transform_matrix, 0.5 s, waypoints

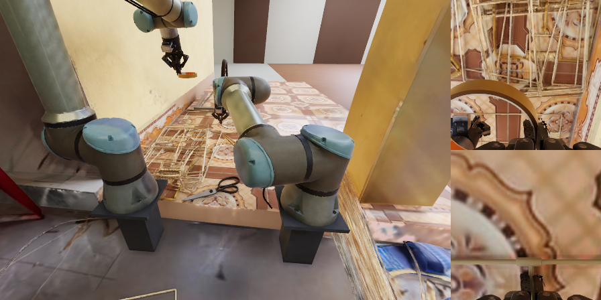R 908 77 14, 27 -1 -96, 1 100 0, 4. L 599 257 398, 36 0 -93, 0 100 0, 6. Camera -411 -57 531, 87 7 -50, 8 -100 0
right matrix: -0.962 0.008 0.272 0.908 0.007 1.000 -0.006 0.077 -0.272 -0.004 -0.962 0.014; gripper: 0.004
left matrix: -0.933 0.002 0.361 0.599 0.002 1.000 -0.002 0.257 -0.361 -0.001 -0.933 0.398; gripper: 0.006

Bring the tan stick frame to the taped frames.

right matrix: -0.964 0.044 0.263 0.893 0.041 0.999 -0.017 0.070 -0.264 -0.005 -0.965 0.096; gripper: 0.000
left matrix: -0.932 0.001 0.361 0.599 0.001 1.000 -0.002 0.257 -0.361 -0.001 -0.932 0.398; gripper: 0.000
